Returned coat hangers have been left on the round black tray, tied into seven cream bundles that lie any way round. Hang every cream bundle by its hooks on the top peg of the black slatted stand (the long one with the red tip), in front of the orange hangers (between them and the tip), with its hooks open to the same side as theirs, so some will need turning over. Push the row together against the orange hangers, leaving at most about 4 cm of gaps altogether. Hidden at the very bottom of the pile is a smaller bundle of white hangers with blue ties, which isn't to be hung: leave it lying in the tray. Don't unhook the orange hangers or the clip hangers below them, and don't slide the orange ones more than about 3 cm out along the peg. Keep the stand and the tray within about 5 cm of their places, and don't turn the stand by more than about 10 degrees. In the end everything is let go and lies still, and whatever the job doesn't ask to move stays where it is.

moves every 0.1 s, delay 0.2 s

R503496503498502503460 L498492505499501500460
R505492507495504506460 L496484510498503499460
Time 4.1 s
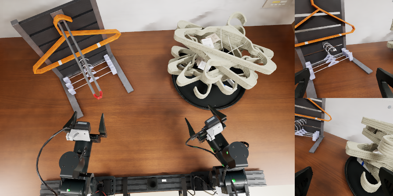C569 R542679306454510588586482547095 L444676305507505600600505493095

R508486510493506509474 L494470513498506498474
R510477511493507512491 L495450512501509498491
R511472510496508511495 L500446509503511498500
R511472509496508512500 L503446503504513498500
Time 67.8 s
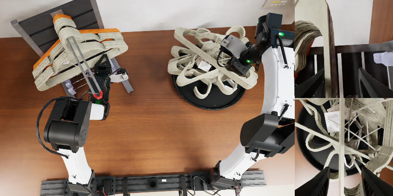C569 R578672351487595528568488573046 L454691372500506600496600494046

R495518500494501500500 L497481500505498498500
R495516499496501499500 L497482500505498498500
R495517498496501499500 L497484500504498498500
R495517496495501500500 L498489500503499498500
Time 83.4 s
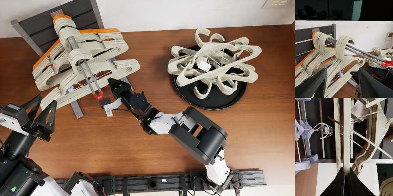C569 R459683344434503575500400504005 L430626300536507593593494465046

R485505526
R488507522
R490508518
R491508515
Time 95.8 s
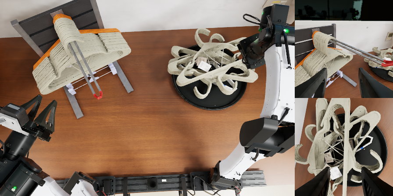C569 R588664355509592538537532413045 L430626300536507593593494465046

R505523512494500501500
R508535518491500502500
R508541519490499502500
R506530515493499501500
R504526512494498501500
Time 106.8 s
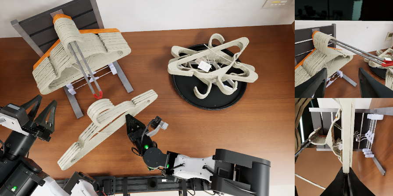C569 R479675303447500585500600500005 L430626300536507593593494465046

R495503505499498501495
R494506506
R494506508
R494507506
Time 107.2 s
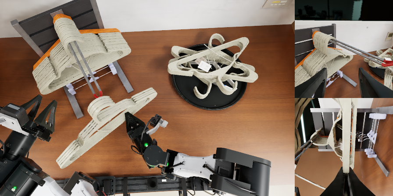C569 R478674304447499585498600500005 L430626300536507593593494465046

R494508506
R493509507
R493509508499500498495
R494509505
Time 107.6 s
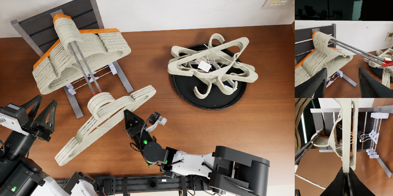C569 R477673307446498584496600499005 L430626300536507593593494465046

R495508506
R495510507
R494510509499501497495
R494511506499500497495
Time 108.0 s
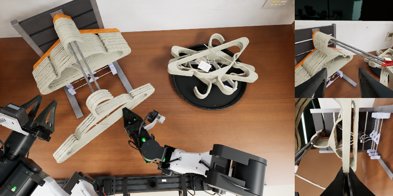C569 R476673309447498585495600499005 L430626300536507593593494465046

R494510506499500497495
R495510507499500497495
R494510508499501497495
R495511506499500497495
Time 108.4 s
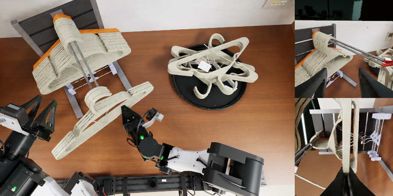C569 R475673311448498585495600499005 L430626300536507593593494465046

R495512506499500497495
R495512508499500497495
R494511509499500497495
R495510506
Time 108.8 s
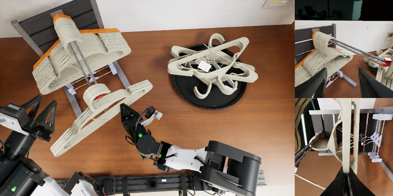C569 R474673312448498586495600499005 L430626300536507593593494465046

R495510506499500497495
R494511507499500497495
R493512509499501497495
R495512507499500497495
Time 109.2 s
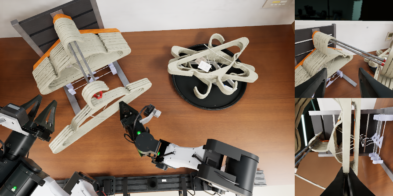C569 R473672314449498586495600499005 L430626300536507593593494465046

R496512504499500497495
R498511502499500497495
R497511501499499497495
R498511501499499497495
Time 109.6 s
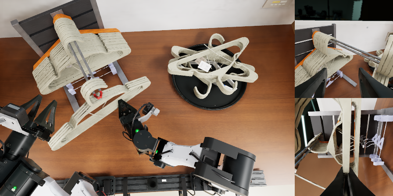C569 R472673316450498586495600499005 L430626300536507593593494465046

R498511501499500497495
R498510501
R499506501
hold
hold
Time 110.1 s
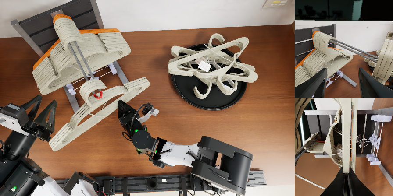C569 R472675316449500586497600499005 L430626300536507593593494465046

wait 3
R495501512
R489502523500503499495
R484506533500504499495
R482508534500503500495
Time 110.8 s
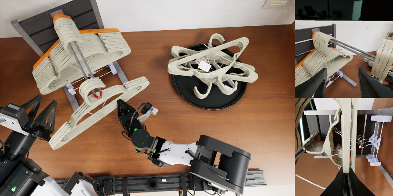C569 R470675319450500587497600498005 L430626300536507593593494465046

R485509530500502500495
R485509530500502500495
R483509532500503500495
R482509532500503500495
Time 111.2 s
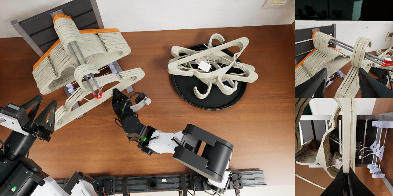C569 R466678329455500589497600499005 L430626300536507593593494465046

R483510533500503499495
R483510534500503500495
R486508529
R488509524500502500495
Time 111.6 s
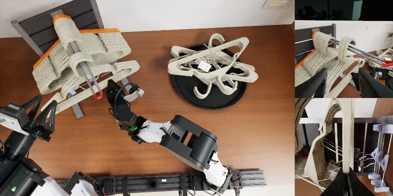C569 R459682342460501592498600498005 L430626300536507593593494465046

R489510520
R491509516
R493510513
R494508511
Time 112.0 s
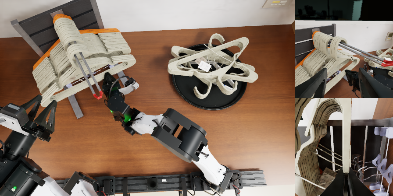C569 R455685351462500593498600499005 L430626300536507593593494465046

R494507509
R495506507
R496505507
R496505507
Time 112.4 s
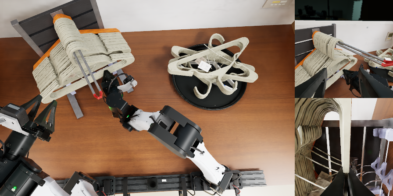C569 R454687355463500593497600499005 L430626300535507593593494465046

R496505508
R496505508
R498505505
R499505503
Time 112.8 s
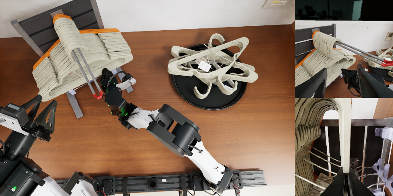C569 R452687357462500593497600499005 L430626300535507593593494465046

R500505502
R500505501
R500505501
R500505501
R500505501
R500505501
R501505501
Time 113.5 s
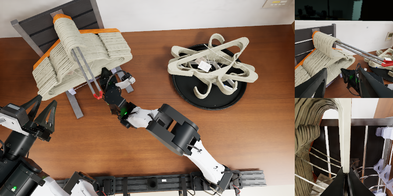C569 R451687358462500593497600499005 L430626300535507593593494465046

R501504501
R501504500
R501504500
R501504500
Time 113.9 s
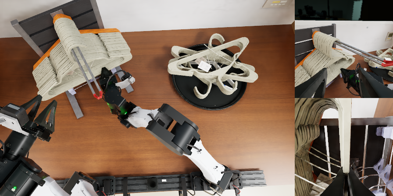C569 R451687358462500592496600499005 L430626300535507593593494465046

R502504500
R501504500
R501504500
R501504500
R501504500
R501503500
R501503500
R501503500
R501503500
R501503500
R501503500
R501503500
R501501500500501499540
R501499500500500500540
R500494499501500501525
R498486497
R496486496502499502500
R496486496502499503500
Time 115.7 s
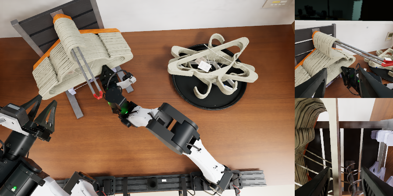C569 R452690360463502593499600497045 L430626300535507593593494465046

R496485496502499503500
R496484496502499503500
R496484496502499503500
R496484496502499503500
R497485497502499503500
R498485498502499503500
R499485498502499503500
R499486498502500503500
R500488499
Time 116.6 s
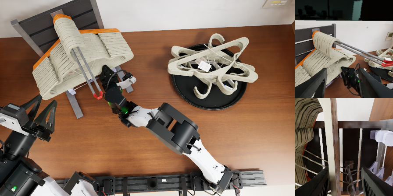C569 R452691360463503593499600497045 L430626300535507593593494465046

R499494499
R499498499
hold
hold
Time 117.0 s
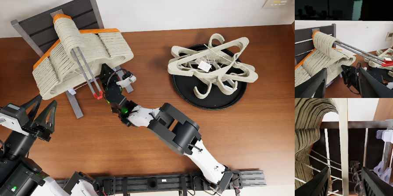C569 R452687359463500593497600498045 L430626300535507593593494465046

R503500488
R508500478
R512503469499499498500
R515506467499499496500
R516508475500497491500
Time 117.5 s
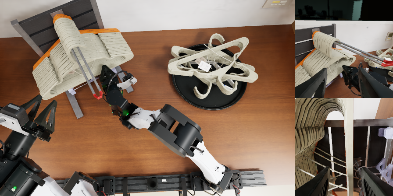C569 R453685355461498592495600500045 L430626300535507593593494465046

R516508482501495487500
R517507490503491481500
R518505494505488478500
R521503499506486476500
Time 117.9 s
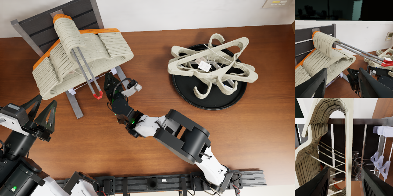C569 R458684347458500591500600500045 L430626300535507593593494465046

R524505503506485474500
R526506504506484473500
R526507502506482473500
R527507502507482474500
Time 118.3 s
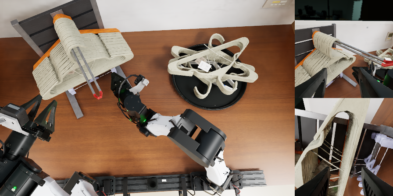C569 R466682347448505585519598506045 L430626300535507593593494465046

R528507501507481474500
R529508501507481474500
R529508500507480475500
R530507499508480475500
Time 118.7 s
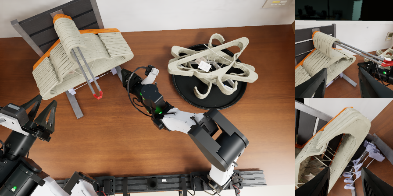C569 R475680349440512579537592514045 L430626300535507593593494465046

R531508497508480476500
R532507496509479476500
R533507496509479476500
R534506496510479477500
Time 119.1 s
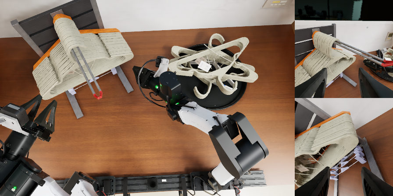C569 R488678352432524569555579527045 L430626300535507593593494465046

R533500497512479478500
R534494498513478480500
R534489499515478480500
R536488500516477481500
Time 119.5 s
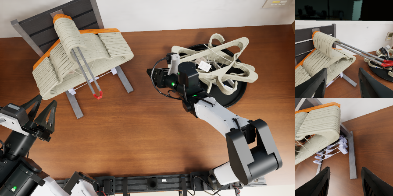C569 R503682351429539558567564539045 L430626300535507593593494465046

R536489500517477481500
R522490500515482487500
R522491499515482488500
R529493498513482486500
